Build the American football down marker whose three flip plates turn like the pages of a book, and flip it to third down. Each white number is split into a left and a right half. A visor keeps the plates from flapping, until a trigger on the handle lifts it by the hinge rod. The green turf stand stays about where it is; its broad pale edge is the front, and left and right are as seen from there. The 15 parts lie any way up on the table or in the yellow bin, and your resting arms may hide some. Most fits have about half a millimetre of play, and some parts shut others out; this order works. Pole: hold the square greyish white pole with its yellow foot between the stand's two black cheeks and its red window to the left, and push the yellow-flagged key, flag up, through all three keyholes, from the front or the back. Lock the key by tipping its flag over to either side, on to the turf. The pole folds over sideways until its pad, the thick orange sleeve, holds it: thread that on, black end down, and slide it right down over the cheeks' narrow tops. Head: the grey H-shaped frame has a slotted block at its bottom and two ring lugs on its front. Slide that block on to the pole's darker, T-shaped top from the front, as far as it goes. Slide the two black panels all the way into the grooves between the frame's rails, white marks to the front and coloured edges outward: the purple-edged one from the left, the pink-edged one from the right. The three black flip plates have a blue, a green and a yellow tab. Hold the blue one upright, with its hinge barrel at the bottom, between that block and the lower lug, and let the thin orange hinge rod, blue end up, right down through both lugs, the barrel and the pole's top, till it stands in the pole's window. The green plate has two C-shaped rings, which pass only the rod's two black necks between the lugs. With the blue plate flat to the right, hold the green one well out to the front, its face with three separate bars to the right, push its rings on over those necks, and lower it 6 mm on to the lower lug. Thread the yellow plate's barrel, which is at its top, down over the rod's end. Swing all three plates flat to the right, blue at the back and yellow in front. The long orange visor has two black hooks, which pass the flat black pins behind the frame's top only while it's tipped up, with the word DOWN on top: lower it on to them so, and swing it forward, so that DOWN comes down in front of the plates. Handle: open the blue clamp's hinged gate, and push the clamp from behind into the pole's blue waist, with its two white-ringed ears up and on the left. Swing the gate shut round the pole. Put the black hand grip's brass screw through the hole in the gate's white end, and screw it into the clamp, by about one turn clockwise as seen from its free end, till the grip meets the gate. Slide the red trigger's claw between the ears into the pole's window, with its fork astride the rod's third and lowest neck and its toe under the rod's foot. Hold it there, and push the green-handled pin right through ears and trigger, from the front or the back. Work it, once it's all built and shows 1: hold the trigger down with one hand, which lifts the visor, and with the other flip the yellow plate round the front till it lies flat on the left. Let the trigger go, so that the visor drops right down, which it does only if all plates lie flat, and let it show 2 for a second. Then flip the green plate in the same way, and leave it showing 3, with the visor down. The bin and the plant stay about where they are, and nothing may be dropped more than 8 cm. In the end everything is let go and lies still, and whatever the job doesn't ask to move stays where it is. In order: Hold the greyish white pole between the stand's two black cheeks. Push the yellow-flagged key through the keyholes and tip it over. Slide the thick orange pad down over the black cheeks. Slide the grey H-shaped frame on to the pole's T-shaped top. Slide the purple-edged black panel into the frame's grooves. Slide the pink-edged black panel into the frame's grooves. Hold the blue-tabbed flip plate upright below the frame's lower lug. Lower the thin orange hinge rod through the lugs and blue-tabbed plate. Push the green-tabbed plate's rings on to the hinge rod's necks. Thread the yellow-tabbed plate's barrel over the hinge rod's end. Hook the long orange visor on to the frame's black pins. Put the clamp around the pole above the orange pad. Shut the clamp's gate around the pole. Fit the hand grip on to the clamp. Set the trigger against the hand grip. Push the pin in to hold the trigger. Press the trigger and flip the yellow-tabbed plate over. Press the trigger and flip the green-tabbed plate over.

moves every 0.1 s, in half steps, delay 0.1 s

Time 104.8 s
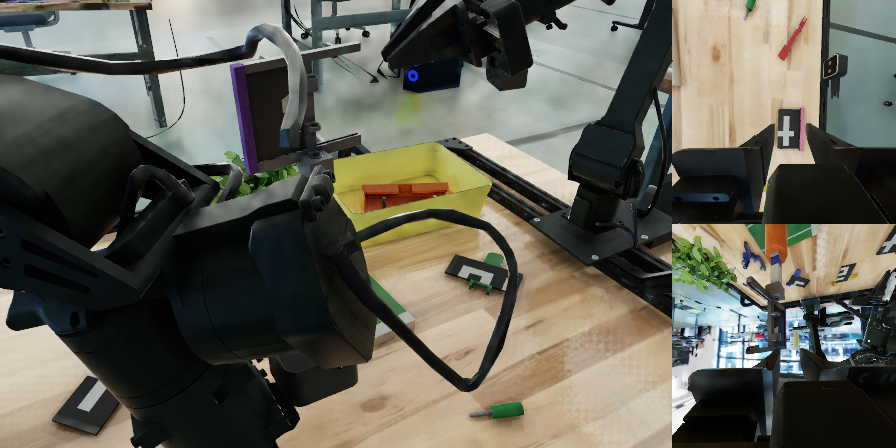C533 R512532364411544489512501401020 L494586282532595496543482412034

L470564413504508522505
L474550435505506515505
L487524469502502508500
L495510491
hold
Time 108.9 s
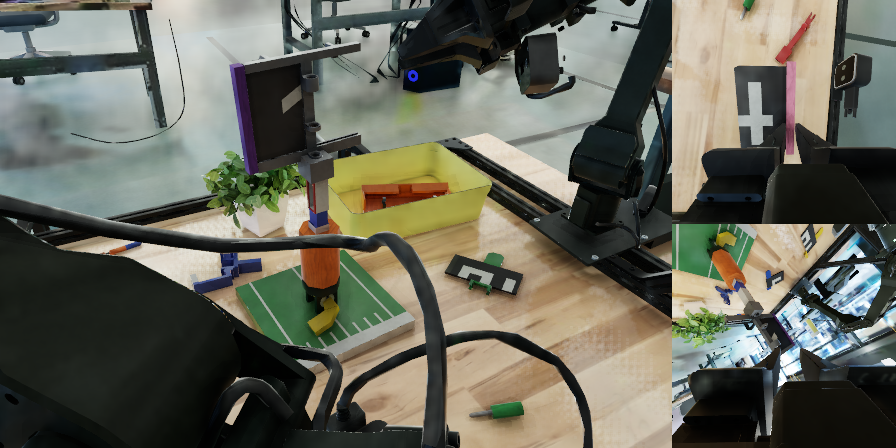C533 R516530360410542490479437425022 L509593289540588523557496418009

R512496490426534495505 L561438607535464469491
R512496490426534495500 L553434609535464469491
R514496490426534495500 L543428610535462471491
R514498490425534493500 L533426613535460471491
R514500490425534493500 L521420613535458471491
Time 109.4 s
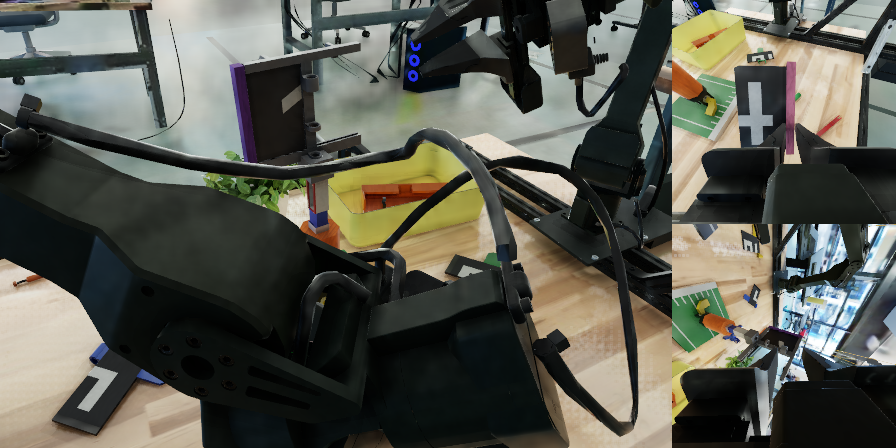C533 R519529358409540491462410480026 L521579313547566558577501436009

R512502490425534493500 L512418611535456471491
R512504490425534493505 L496414607536454473491
R512506490425534493505 L487414604536452473491
R512506490425534493505 L484430580529462477491
R512510490425534493500 L483446557522470483491
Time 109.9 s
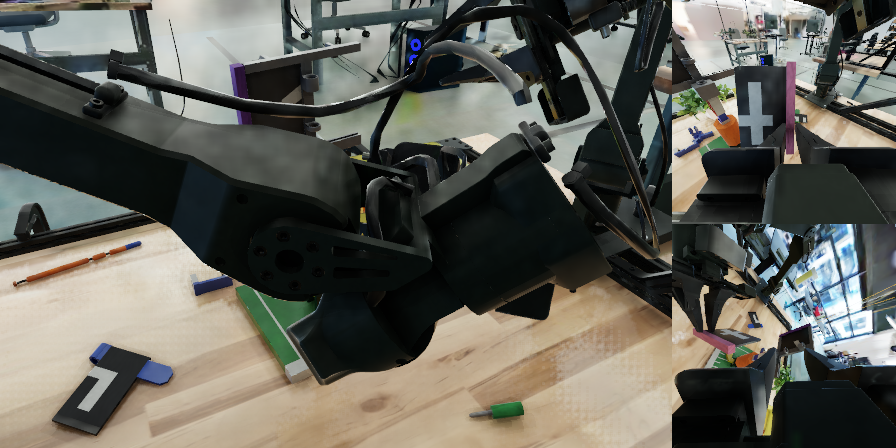C533 R522530355409540493462422550031 L523560339531533589595496468009

R514516490426534490500 L491474528510484493491
R512518490426536490500 L496490507503494497491
R512520490428536488500
R512524490428538488500
R512528490430538487505
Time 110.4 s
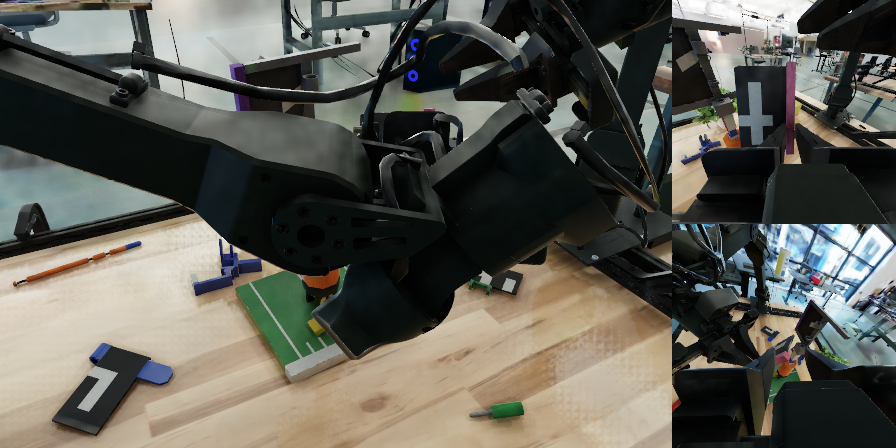C533 R525534352410543495482474595033 L521555345524524594597493477009

R512528490428540488505
R512526492430540489505
R512526492435540490500
R509522495450532492500
R506514498463522494500
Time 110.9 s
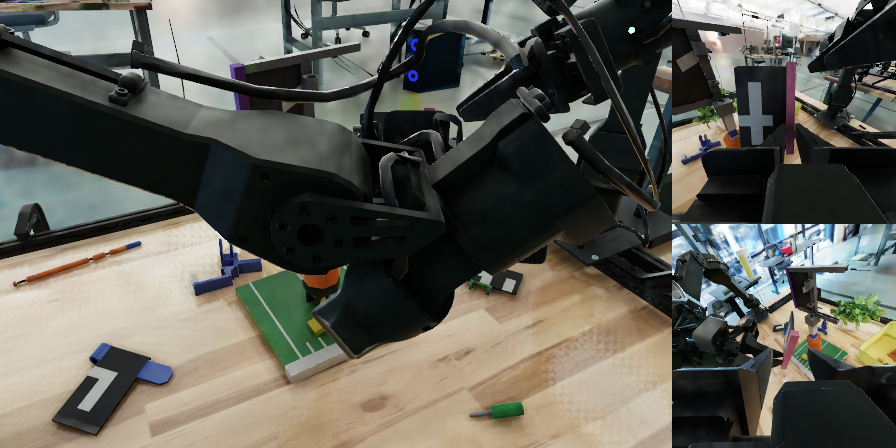C533 R528541350413549499519536591039 L521555345524524594597493477009

R504506499482510497500
R502504499496504499500
hold
hold
hold
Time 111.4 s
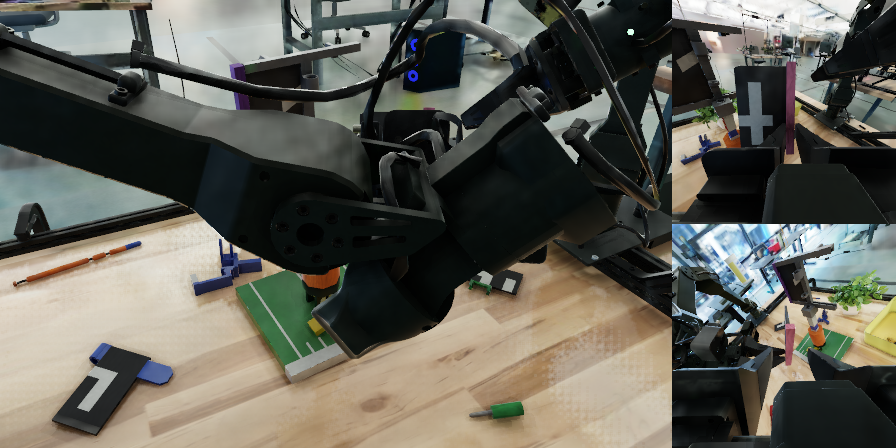C533 R529542350413550499523542588039 L521555345524524594597493477009

hold
R484510501
R467520501
R459522502499502498500
R463520501
R471514500
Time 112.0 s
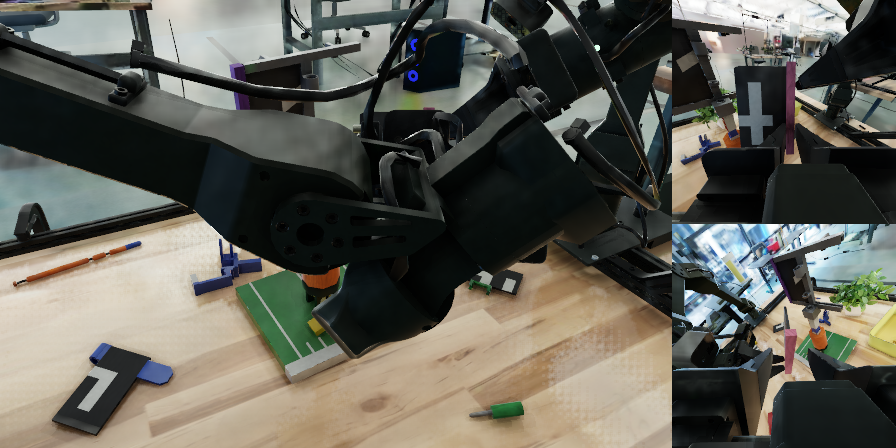C533 R523545350414551500524542587039 L521555345524524594597493477009

R481512499
R491506498500498500461
R496502499500500500461
R498500501500500500474
R500498500500500500489
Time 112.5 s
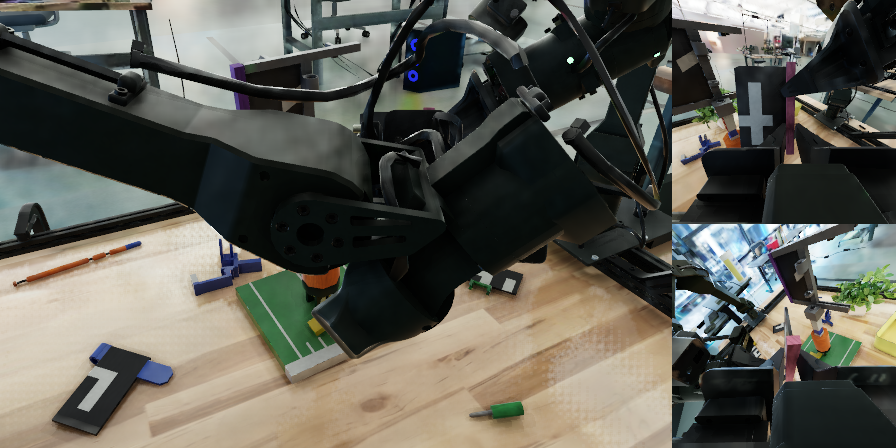C533 R519547350414551499524542588012 L521555345524524594597493477009

R500500500500500500489
R500498500500500500489
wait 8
L500500500500500500514
L501498502500500500512
L493494477500500500510
L488488451
L487486441
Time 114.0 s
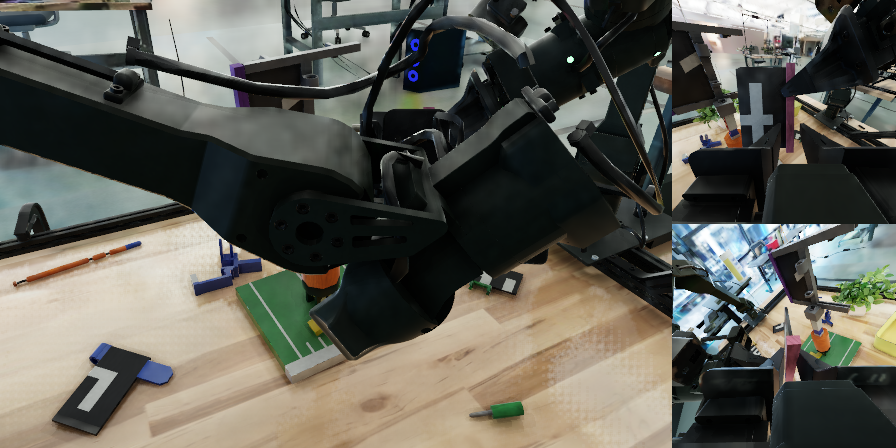C533 R519547350414551499524542588012 L520554340524524594597493477020

L487486448
R494504529504490493490 L492500486496506487500
R490508559509480483490 L497512520494510473500
R496506587515464481490 L476502547502516456500
R502502556509474489490 L468490534505512467500
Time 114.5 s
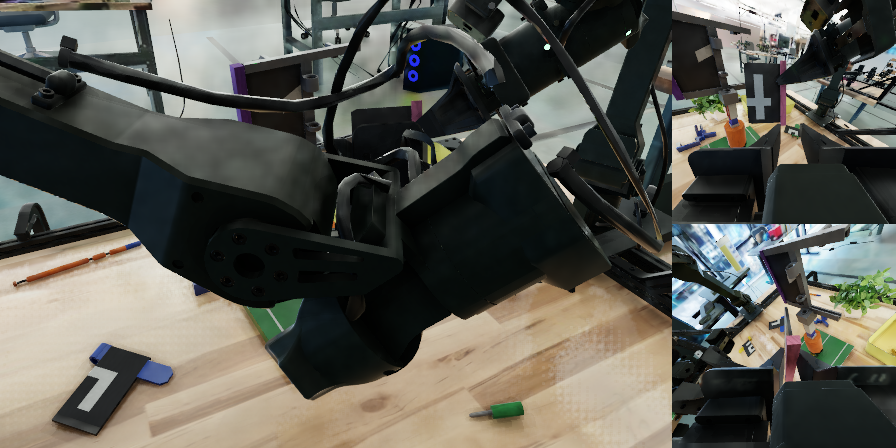C533 R518548361420559492517535592012 L517554338533522592593476472020

R505502561510468491490 L449482538509516460500
R514490577515450500490 L417470537514514456500
R525480591522428510490 L390456538523512451500
R520466569526430526490 L402458522521504467500
R508458556529436533490 L427476513517502480500
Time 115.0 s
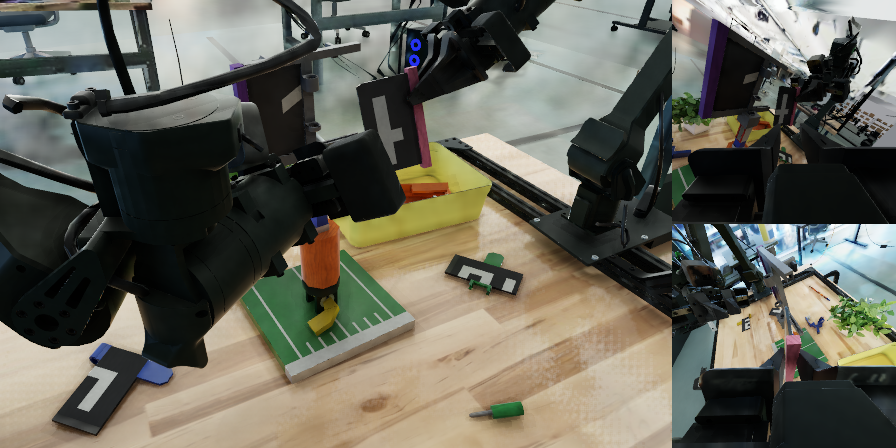C533 R521545377427560469479523595012 L499546346546497589578453459020

R492464536526456530490 L464488504508502491500
R483472526522470525490 L488496501
R488488510510488512490
R497494503503496503490
hold
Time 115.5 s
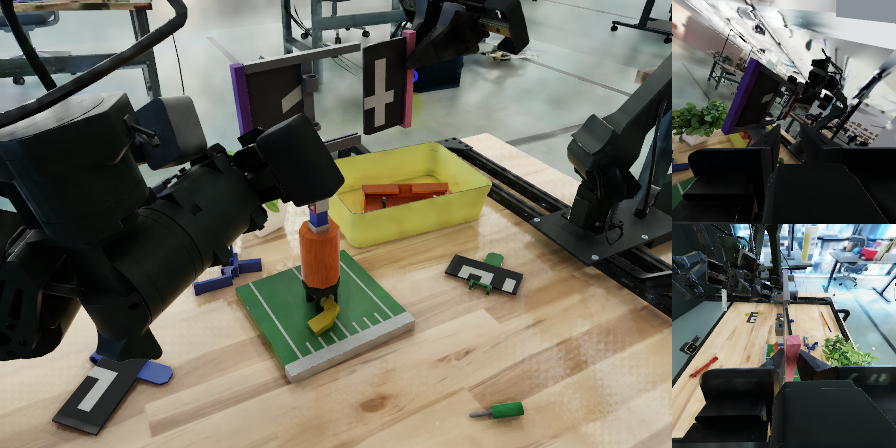C533 R519539385427553456449501586012 L492543347546490588574450455020

hold
hold
hold
R500500500501504502490
R500498500501508504490
R502500499501506504490
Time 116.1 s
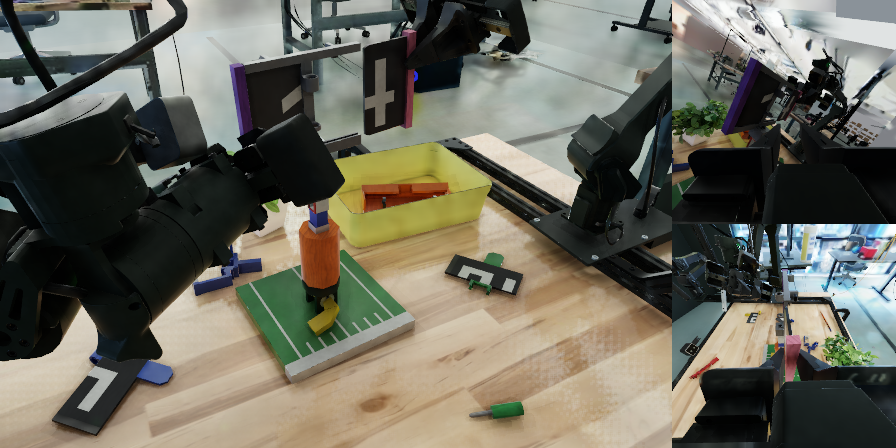C533 R519539385426553459451500587012 L492543347546490588574450455020

hold
hold
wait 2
R496500499
R493498496
R492500494498502501490
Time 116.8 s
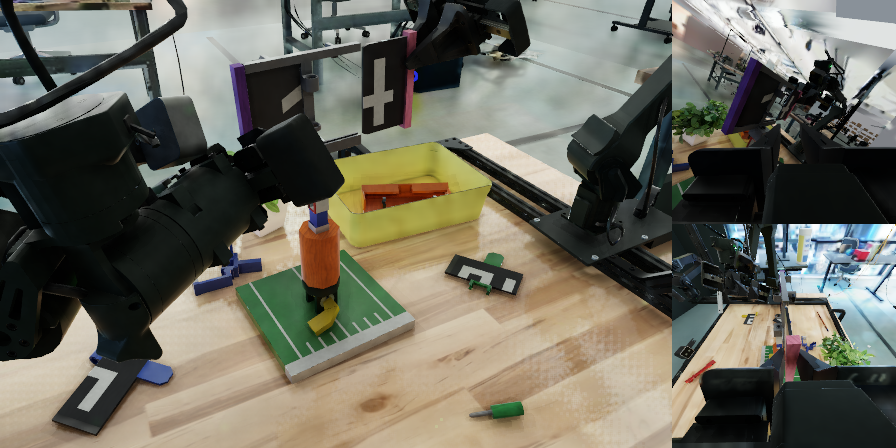C533 R519539385425552460453499588012 L492543347546490588574450455020

R494500495
R493500496
R493500496
R492500494
R491500497
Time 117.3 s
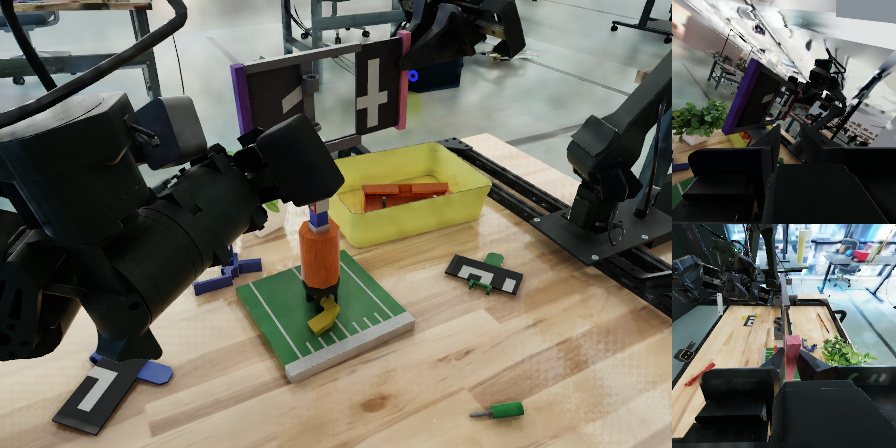C533 R517539383424551460453500588012 L492543347546490588574450455020

R491500497
R493498496
R491500497
R492500494
R492500494
